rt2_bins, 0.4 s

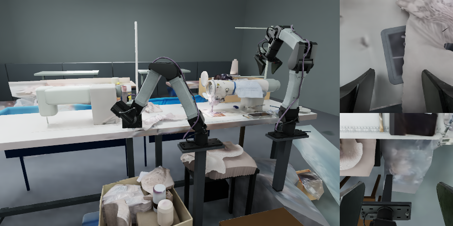R 274 -293 317, 49 0 -87, 3 -100 1, 86. L 316 537 27, 93 -20 -30, -21 -98 2, 56. Camera -827 626 438, 92 -25 -29, -26 -97 0

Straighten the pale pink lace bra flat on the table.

0 128 128 128 128 128 128 1 128 128 126 127 128 127 207
